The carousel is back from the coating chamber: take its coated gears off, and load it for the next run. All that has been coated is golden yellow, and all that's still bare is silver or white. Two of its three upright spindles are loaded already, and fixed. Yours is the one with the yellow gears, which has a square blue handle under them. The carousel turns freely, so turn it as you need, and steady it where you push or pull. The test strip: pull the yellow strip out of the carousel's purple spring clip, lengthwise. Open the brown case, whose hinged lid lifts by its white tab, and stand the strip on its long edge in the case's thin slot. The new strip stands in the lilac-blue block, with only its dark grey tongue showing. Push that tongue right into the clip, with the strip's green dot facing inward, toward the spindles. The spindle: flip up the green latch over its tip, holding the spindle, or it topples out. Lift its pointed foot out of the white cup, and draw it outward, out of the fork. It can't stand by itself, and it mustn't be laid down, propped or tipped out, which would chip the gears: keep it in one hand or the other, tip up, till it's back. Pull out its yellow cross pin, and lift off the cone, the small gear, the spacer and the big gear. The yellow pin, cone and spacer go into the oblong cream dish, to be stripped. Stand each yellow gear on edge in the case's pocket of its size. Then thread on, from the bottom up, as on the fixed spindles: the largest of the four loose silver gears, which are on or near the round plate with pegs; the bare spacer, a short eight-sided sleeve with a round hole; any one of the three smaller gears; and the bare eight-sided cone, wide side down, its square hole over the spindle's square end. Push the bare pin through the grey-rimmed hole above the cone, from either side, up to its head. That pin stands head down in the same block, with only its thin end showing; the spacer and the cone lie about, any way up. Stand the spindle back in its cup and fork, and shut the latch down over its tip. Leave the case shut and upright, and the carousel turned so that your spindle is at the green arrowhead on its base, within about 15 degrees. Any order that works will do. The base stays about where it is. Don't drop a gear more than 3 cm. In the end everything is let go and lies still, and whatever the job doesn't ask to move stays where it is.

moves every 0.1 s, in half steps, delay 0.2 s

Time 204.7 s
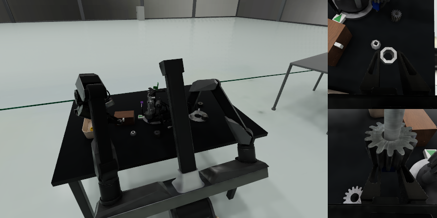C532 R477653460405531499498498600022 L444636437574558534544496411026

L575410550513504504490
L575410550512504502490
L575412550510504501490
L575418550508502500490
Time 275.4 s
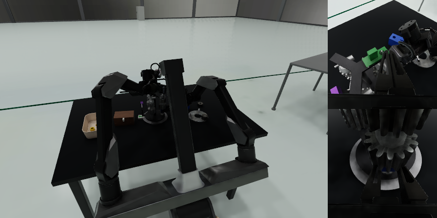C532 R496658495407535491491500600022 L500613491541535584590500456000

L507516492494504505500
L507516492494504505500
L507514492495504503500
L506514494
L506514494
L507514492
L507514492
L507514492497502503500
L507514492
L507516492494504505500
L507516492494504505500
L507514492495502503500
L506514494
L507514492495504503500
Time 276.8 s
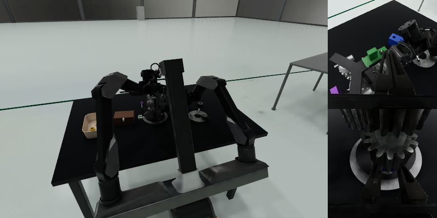C532 R496658495407535491491500600022 L500614491541535584590500456000

R507496511502502501490 L507516492495504503500
R512494523506504500490 L506514494497502503500
R512494523506506500522 L507514492497502503500
R509494518504504501522 L507514492494504505500
R510496516502504501517 L507516492494504505500
R510498514 L507516492495504503500
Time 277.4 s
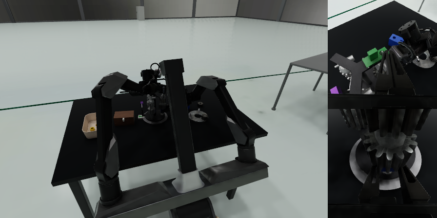C532 R496658495407535492491500600033 L500613491541535584590500457000

R510496514 L507514492
R509496513 L507514492496502505500
R508496515 L506514494497502503500
R509498513 L507514492495504503500
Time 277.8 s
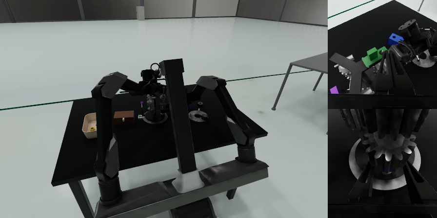C532 R496658495407535492491499600042 L500614491541535584590500456000

R509498511 L507516492494504505500
R509498513 L507514492495504503500
R509496513 L507514492495504503500
R534486513 L481502481492504512500
R561474513500502500500 L457488470487506523500
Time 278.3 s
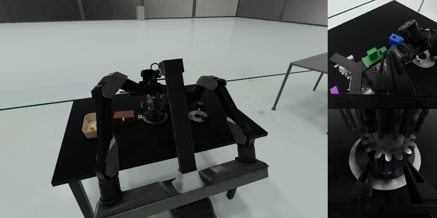C532 R496658495407535492491499600042 L500613491541535584590500456000

R550476515 L465482479491504514500
R540472519503512499517 L458474481492500512500
R541472515503516497517 L450482472485502521500
R545470516503518497509 L449480470485504522500
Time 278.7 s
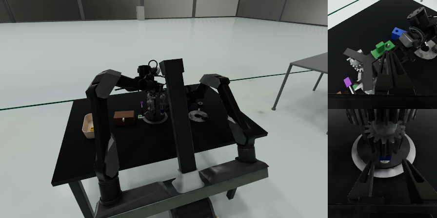C532 R503656496407535492492501600046 L494610487539543581589505454000

R544466520504522499500 L468496509489494509500
R545468518503526497500 L489528543488486498500
R540472514503522497500 L505552545485488500500
R541468515503524497500 L519566546485490500500
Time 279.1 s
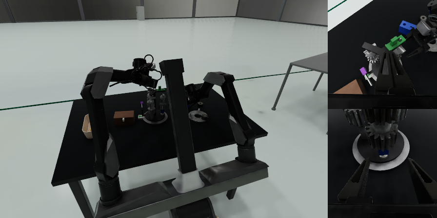C532 R509652497407537503504502600059 L486605487533550580590509457000

R547466519503528497500 L523562553491490495500
R545466516503526497500 L523560549493490496500
R550462515503530497500 L524566539492496500500
R558460516504536495500 L524568532493502502500
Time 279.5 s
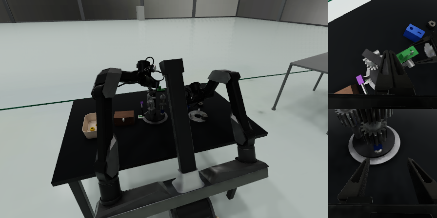C532 R517648499411541519521503598059 L488614499527552581594501467000

R562456515502538494500 L504554520492502504500
R562452515502536494500 L489538507492504506500
R563450513504536495500 L475522499494504505500
R562452511504536495500 L466516494495502503500
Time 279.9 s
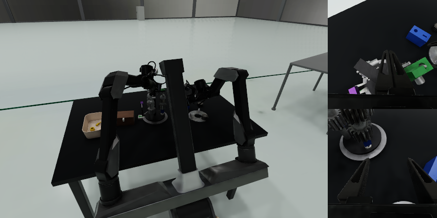C532 R526642501420546538544503590059 L489621505527553580595501467000

R562452511502536494500 L460512481
R561452513502538494500 L454516473494502505500
R555452513505534497500 L456520459494502506500
R547454510504528499500 L461522450492500506500
